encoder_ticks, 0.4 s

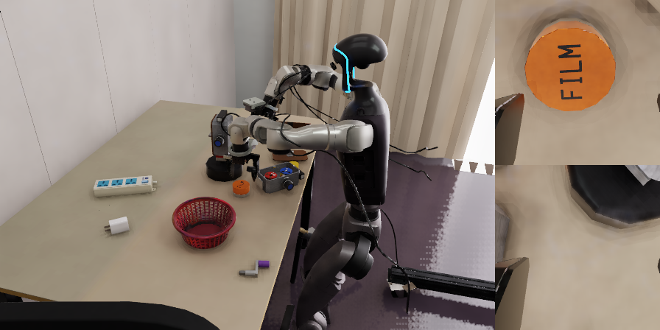R joints -92 -52 65 8 71 65 27, 342 -50 135, 25 44 -86, 85 -52 -2, 65. L joints -94 43 -86 17 -22 42 -71, 322 115 68, -3 -7 -100, -100 1 3, 69. Camera -97 1120 756, 32 -80 -51, -93 -37 0
1006,1454,2792,2141,2858,2785,2360,65,977,2543,1071,2238,1794,2525,1238,69

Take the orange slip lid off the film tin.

1011,1403,2812,2116,2826,2756,2418,66,955,2498,1057,2273,1808,2569,1235,68
